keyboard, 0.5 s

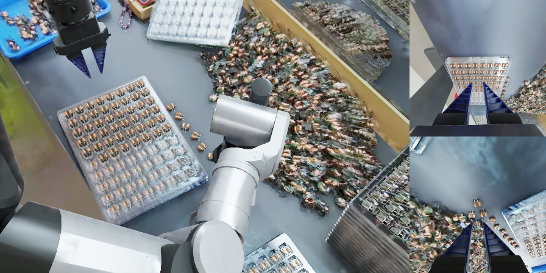R 76 867 454, 1 99 14, -100 0 5, 27. L -261 787 676, 9 98 -15, 87 0 49, 27. Camera 914, 0 85 53, 100 0 0

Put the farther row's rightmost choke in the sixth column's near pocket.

R> d12 f8 s1 e1 x1 L> x1
